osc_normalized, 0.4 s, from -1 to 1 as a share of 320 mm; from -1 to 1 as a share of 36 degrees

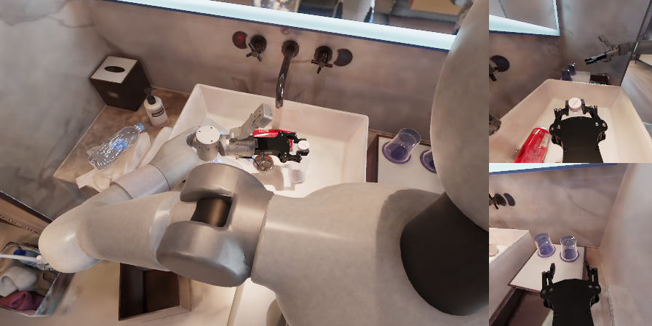R 356 -337 195, 93 22 -29, 23 -97 0, 71. L 352 114 211, 31 -94 -14, -95 -31 0, 30. Camera -95 159 804, 51 13 -85, 24 -97 -1

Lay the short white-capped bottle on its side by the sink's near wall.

[0.000, 0.000, 0.000, 0.000, 0.000, 0.000, -1.00, 0.000, 0.001, 0.016, 0.000, 0.000, 0.000, 1.00]
